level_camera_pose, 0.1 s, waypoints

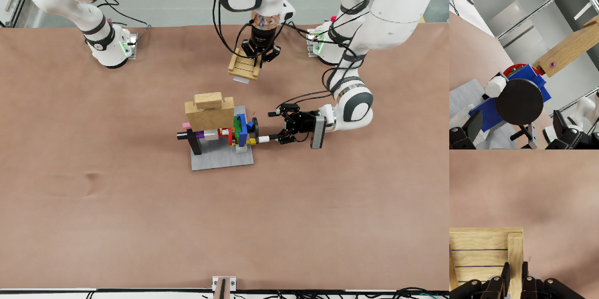R 110 714 598, 0 100 -3, 95 -1 -30, 18. L 135 762 365, -99 0 -11, -6 -83 56, 89. Camera 932, -2 94 34, 100 2 0
R528679400500600497595499470018 L534691341401500489494417556089

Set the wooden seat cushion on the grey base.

R508676390501600498600499493000 L534690341401500489494417556089
